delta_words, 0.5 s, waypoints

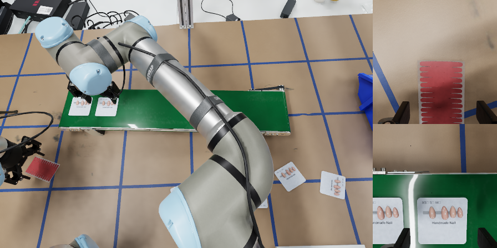R -320 698 401, 0 100 0, 100 0 -4, 83. L -551 768 199, 0 100 0, 34 0 94, 79. Camera 811, -5 91 40, 100 5 0

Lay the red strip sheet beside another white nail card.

R right 96 up 19 away 35 cw 2 open 1 L right 0 close 1
